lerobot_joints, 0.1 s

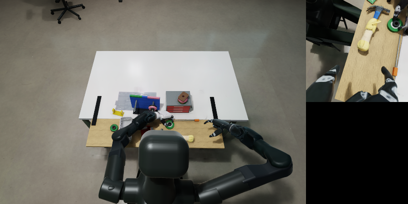R joints -90 -87 111 -9 39 -6 7, 389 -304 178, -16 47 -87, 95 30 -2, 79, tips 8 75 177, 7 170 187, -5 90 119, -23 94 124, -42 95 121. L joints -65 14 -58 39 14 -7 -25, 499 -70 27, -31 -28 -91, 68 -73 -1, 38, tips -14 107 165, -14 169 173, 1 110 113, 22 112 112, 38 116 113. Camera -89 12 1257, 53 4 -85, 4 -100 -1
{"right_j1.pos": -89.8, "right_j2.pos": -86.9, "right_j3.pos": 111.0, "right_j4.pos": -9.4, "right_j5.pos": 38.8, "right_j6.pos": -6.1, "right_j7.pos": 7.5, "right_grip.pos": 87, "right_thumb_x.pos": 8.2, "right_thumb_y.pos": 75.4, "right_thumb_z.pos": 176.9, "right_index_x.pos": 7.3, "right_index_y.pos": 170.4, "right_index_z.pos": 186.5, "right_middle_x.pos": -4.5, "right_middle_y.pos": 90.0, "right_middle_z.pos": 119.5, "right_ring_x.pos": -23.4, "right_ring_y.pos": 94.1, "right_ring_z.pos": 124.4, "right_little_x.pos": -42.0, "right_little_y.pos": 95.4, "right_little_z.pos": 121.1, "left_j1.pos": -64.7, "left_j2.pos": 14.1, "left_j3.pos": -58.0, "left_j4.pos": 38.8, "left_j5.pos": 13.5, "left_j6.pos": -6.7, "left_j7.pos": -25.2, "left_grip.pos": 40, "left_thumb_x.pos": -13.9, "left_thumb_y.pos": 107.3, "left_thumb_z.pos": 165.0, "left_index_x.pos": -13.8, "left_index_y.pos": 168.6, "left_index_z.pos": 173.0, "left_middle_x.pos": 1.0, "left_middle_y.pos": 109.8, "left_middle_z.pos": 112.6, "left_ring_x.pos": 21.6, "left_ring_y.pos": 111.8, "left_ring_z.pos": 112.3, "left_little_x.pos": 37.8, "left_little_y.pos": 115.5, "left_little_z.pos": 112.8}

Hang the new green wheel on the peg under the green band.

{"right_j1.pos": -89.8, "right_j2.pos": -86.9, "right_j3.pos": 111.0, "right_j4.pos": -9.4, "right_j5.pos": 38.8, "right_j6.pos": -6.1, "right_j7.pos": 7.5, "right_grip.pos": 92, "right_thumb_x.pos": 8.2, "right_thumb_y.pos": 75.5, "right_thumb_z.pos": 176.9, "right_index_x.pos": 7.3, "right_index_y.pos": 169.6, "right_index_z.pos": 186.8, "right_middle_x.pos": -4.5, "right_middle_y.pos": 90.0, "right_middle_z.pos": 119.5, "right_ring_x.pos": -23.4, "right_ring_y.pos": 94.1, "right_ring_z.pos": 124.4, "right_little_x.pos": -41.9, "right_little_y.pos": 95.4, "right_little_z.pos": 121.0, "left_j1.pos": -64.9, "left_j2.pos": 14.2, "left_j3.pos": -57.7, "left_j4.pos": 38.8, "left_j5.pos": 13.5, "left_j6.pos": -6.7, "left_j7.pos": -25.1, "left_grip.pos": 47, "left_thumb_x.pos": -13.9, "left_thumb_y.pos": 107.8, "left_thumb_z.pos": 164.9, "left_index_x.pos": -13.8, "left_index_y.pos": 167.8, "left_index_z.pos": 173.0, "left_middle_x.pos": 1.0, "left_middle_y.pos": 109.8, "left_middle_z.pos": 112.6, "left_ring_x.pos": 21.6, "left_ring_y.pos": 111.8, "left_ring_z.pos": 112.3, "left_little_x.pos": 37.8, "left_little_y.pos": 115.5, "left_little_z.pos": 112.7}
